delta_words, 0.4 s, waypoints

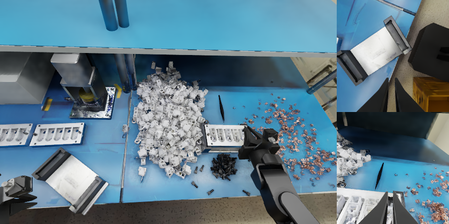R 306 461 214, 1 26 97, 99 -15 3, 7. L -273 420 1, 31 94 14, 41 0 -91, 9. Camera 553, 7 86 51, 100 -8 0

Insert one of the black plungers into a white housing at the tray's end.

R down 3 tipaway 0 close 5 L right 0 tipaway 0
